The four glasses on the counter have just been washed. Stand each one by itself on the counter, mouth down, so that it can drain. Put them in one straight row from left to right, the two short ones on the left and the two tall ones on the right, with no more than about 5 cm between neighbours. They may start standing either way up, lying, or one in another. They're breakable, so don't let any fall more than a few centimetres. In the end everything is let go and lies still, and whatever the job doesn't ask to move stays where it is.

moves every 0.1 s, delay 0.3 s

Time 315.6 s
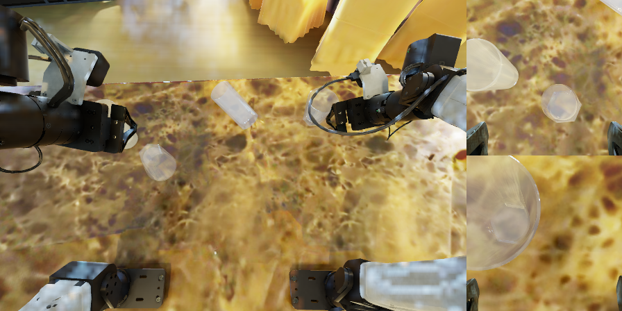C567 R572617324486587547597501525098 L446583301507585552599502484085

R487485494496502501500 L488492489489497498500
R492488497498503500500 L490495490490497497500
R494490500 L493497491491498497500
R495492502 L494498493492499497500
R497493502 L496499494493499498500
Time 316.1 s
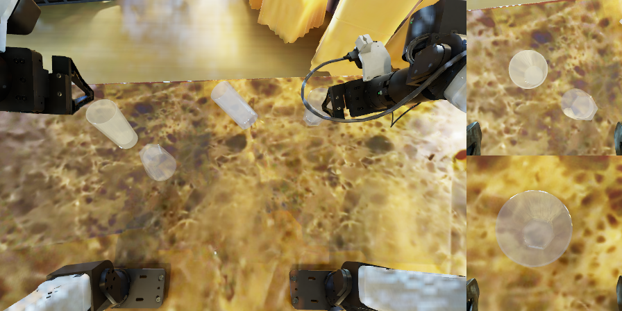C567 R565605325486587548596501526098 L436568303501586551600502496093

R498493503 L497501494493499498500
R498493504 L498501494494499498500
R498493504 L498503495494499498500
R499495505 L497503495494500498505
R500496506 L497503496494500498505
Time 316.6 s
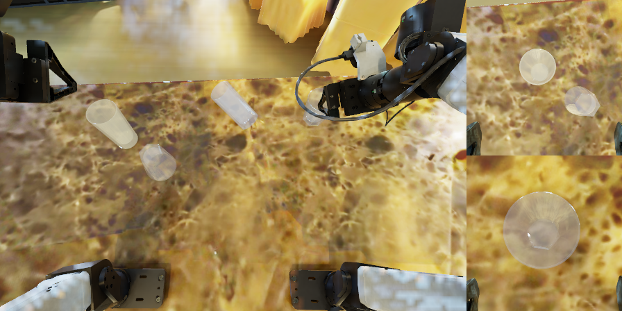C567 R563605325487587547597501525098 L433564302500587549600501499093

R500496506 L498503496494500497500
R500495505 L500505496494500497500
R500494504 L502507496495501497500
R501494504 L503508496495501498500
R501494503 L503508496495501498500
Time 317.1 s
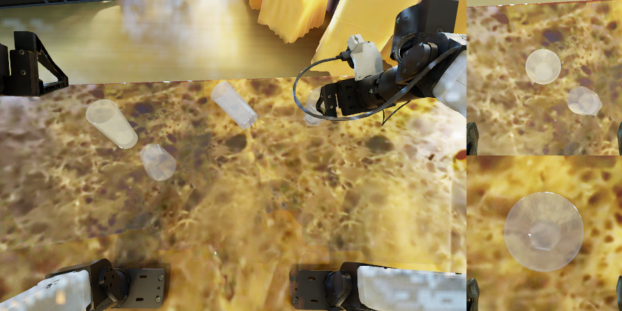C567 R562606325487588547597502525098 L430562302498587548600501501097

R501494503 L502508496495501498500
R501494503 L502508496495501498500
R501494503 L503507496495501498500
R501494503 L502508496495500498500
R501494503 L502507496495500498500
R500495502 L502507496495500498500
R500497501 L502507496495500498500
L502507496495500498500
L502507497495500498500
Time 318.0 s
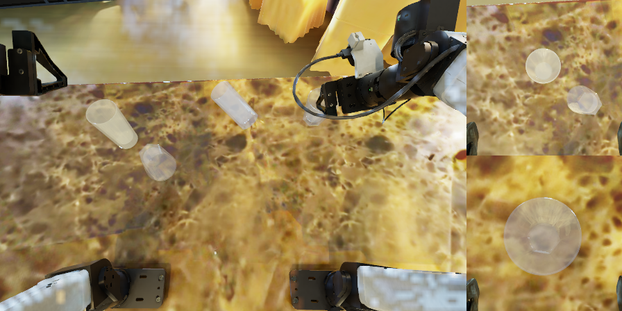C567 R562605326487587548597501524098 L430562302499588548600501501097

L502506497496500498500
L502504498497501498500
L502503498
L502502499
L501502499
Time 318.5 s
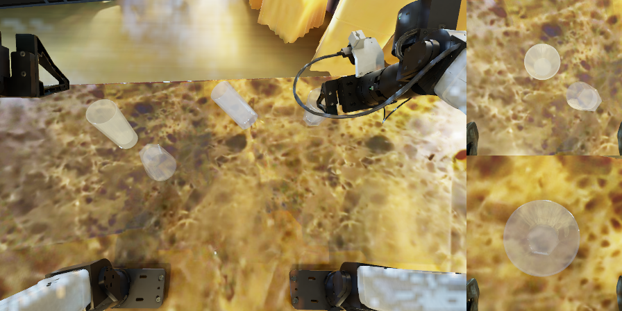C567 R562605326487587548597501524098 L430563302499589545600500501097

L501502499
L501502499
L501502499
L501502499
L500502500
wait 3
